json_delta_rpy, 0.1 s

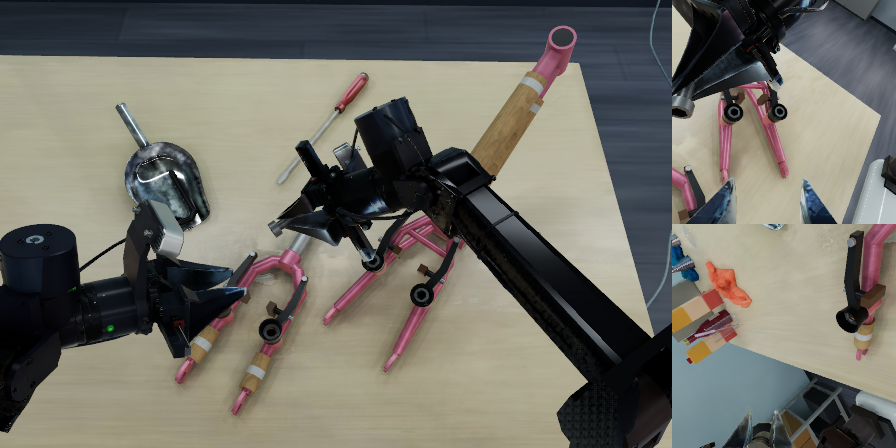R 355 51 231, 7 81 -58, -48 -48 -73, 12. L 242 109 283, 38 -86 -35, -78 -49 37, 33. Camera -11 -6 849, 50 0 -86, 0 -100 0

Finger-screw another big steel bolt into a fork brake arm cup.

{"right": {"position": {"x": -14.9, "y": -6.1, "z": 8.0}, "rotation": {"roll": 1.5, "pitch": 6.6, "yaw": -1.4}, "grip": 0.00}, "left": {"position": {"x": 3.2, "y": -7.0, "z": -1.2}, "rotation": {"roll": 1.4, "pitch": -4.9, "yaw": -0.8}, "grip": 0.39}}
